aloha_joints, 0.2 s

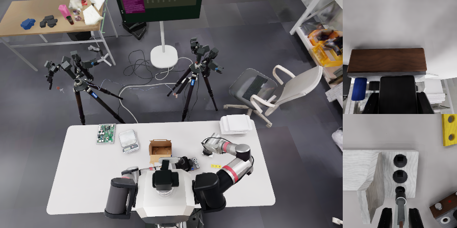R joints -62 -74 85 -96 109 -46 -111, 292 -325 98, 0 0 -100, -92 38 0, 18. L joints -39 8 -72 -77 -171 -29 79, 196 -184 73, 21 -69 -69, 95 30 0, 42. Camera 8 -41 1442, 42 -1 -91, -4 -100 -1
[-0.673, 0.146, -1.249, -1.352, -2.984, -0.505, 1.387, 0.48, -1.077, -1.292, 1.491, -1.679, 1.906, -0.803, -1.934, 0.20]

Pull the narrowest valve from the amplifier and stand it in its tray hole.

[-0.673, 0.148, -1.249, -1.350, -2.983, -0.506, 1.387, 0.00, -1.067, -1.279, 1.489, -1.647, 1.889, -0.784, -1.962, 0.16]
